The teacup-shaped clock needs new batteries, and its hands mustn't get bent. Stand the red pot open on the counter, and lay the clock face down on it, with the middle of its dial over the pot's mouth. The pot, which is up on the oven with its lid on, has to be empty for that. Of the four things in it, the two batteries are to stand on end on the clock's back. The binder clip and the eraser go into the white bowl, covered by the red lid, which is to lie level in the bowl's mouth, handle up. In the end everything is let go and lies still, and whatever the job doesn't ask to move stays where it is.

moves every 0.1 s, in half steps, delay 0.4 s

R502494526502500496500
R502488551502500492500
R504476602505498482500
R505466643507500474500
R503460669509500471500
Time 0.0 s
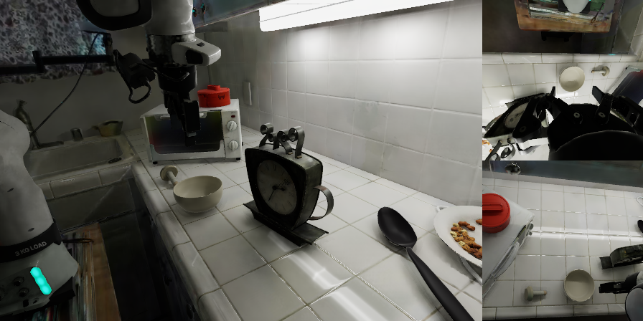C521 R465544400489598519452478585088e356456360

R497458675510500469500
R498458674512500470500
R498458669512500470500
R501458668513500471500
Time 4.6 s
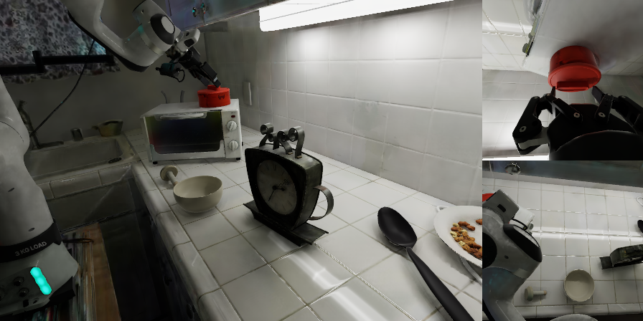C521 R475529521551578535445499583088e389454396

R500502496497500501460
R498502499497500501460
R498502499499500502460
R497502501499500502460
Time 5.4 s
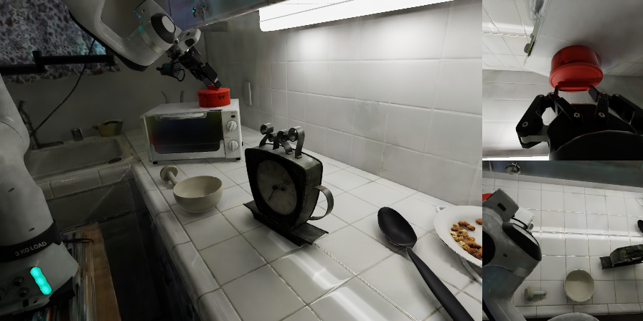C521 R475529520552579534445500584075e389454396

R495492497
R491480495
R466468487500506500490
R443454479500512500490
R396456465500526500490
R354462454501538498490
R326478444501546498490
R317488434502550496490
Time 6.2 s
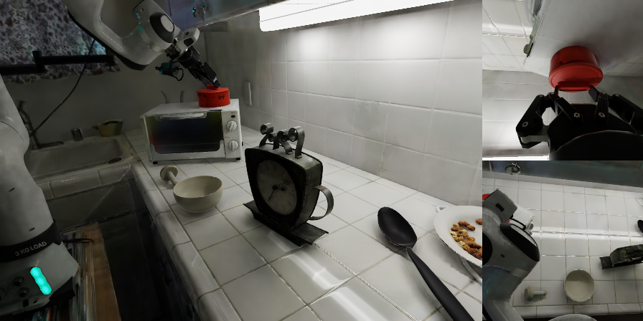C521 R473528521552579533446500584075e387454395

R349508435500546496490
R383526440501540494490
R437552453502526496490
R478572465502516496490
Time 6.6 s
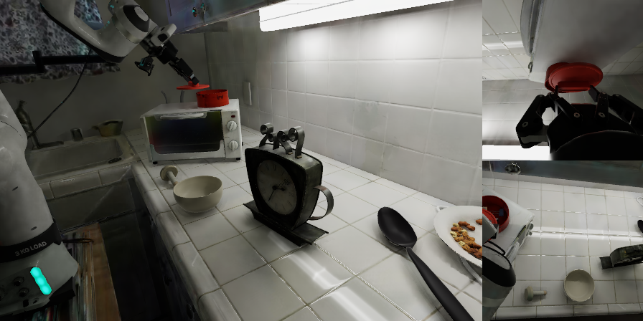C521 R449524518556580522463500593075e377452392

R506576476502508496490
R513572484
R512560495
R509550500
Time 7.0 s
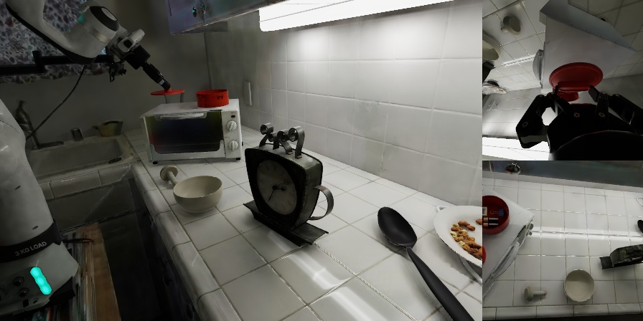C521 R432529513559580513478501598075e370452390

R505536503
R505524503505496498490
R503514504505496498490
R504510502505496498490
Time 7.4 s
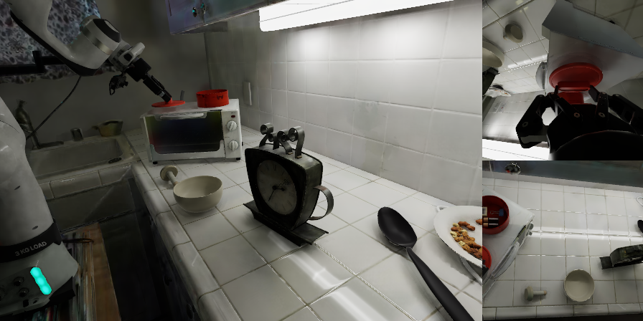C521 R433538510560579510481502598075e372452391

R504508502
R506508501
R506508501505498498514
R505506498504498500513
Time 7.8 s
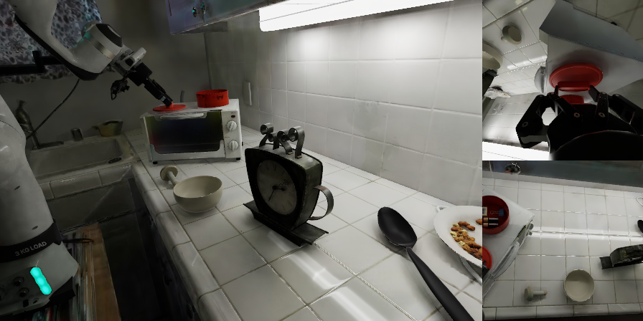C521 R433541510560579510481502598075e373452392

R503504499503498499513
R502504501503498499507
hold
hold
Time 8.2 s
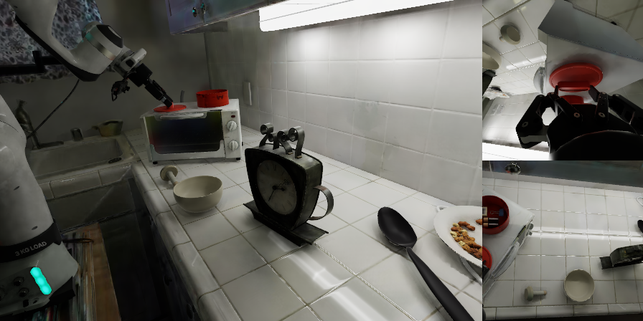C521 R434541511560579511481501598081e373452392

hold
R500496496
R499494497
R499494497
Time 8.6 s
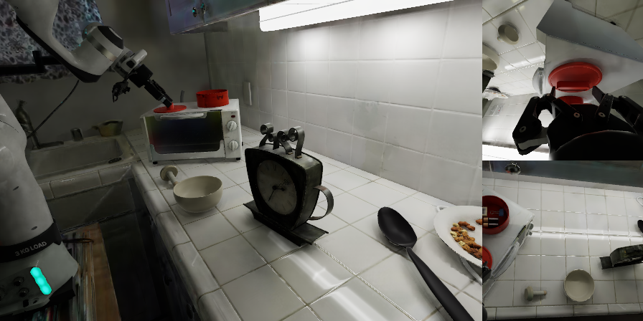C521 R434542511560579512480500598088e373452392

R499496497
hold
hold
hold
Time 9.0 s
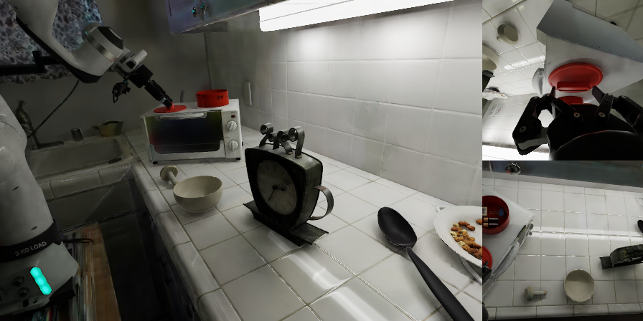C521 R434542511560579512480500598088e372452392

hold
hold
R496484500
R489468499
